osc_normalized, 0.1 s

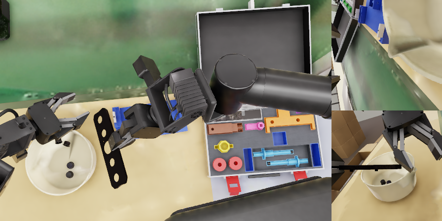R 247 150 218, -25 78 -57, -13 -61 -78, 3. L 363 238 148, 35 -71 -61, 91 42 3, 52. Camera 190 50 904, 15 -3 -99, -22 -98 0

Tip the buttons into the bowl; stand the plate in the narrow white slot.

[0.007, -0.068, -0.011, -0.017, -0.034, 0.050, 1.00, -0.042, -0.066, -0.025, 0.066, 0.009, -0.042, 0.04]
